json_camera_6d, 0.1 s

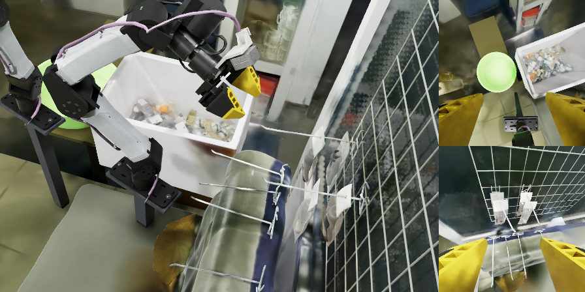R 54 -88 795, 73 68 11, -42 56 -72, 81. L -442 -483 1212, 15 33 93, 83 47 -29, 94. Camera 1300, 12 -64 -76
{"right": {"position": [0.054, -0.088, 0.795], "rotation": [0.543, -0.478, -0.691, -0.415, 0.562, -0.715], "gripper": 0.081}, "left": {"position": [-0.442, -0.483, 1.212], "rotation": [0.533, -0.821, 0.205, 0.833, 0.468, -0.294], "gripper": 0.094}}

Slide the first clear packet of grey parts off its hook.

{"right": {"position": [0.063, -0.081, 0.809], "rotation": [0.616, -0.470, -0.632, -0.180, 0.697, -0.694], "gripper": 0.080}, "left": {"position": [-0.442, -0.483, 1.212], "rotation": [0.533, -0.821, 0.205, 0.833, 0.468, -0.294], "gripper": 0.094}}
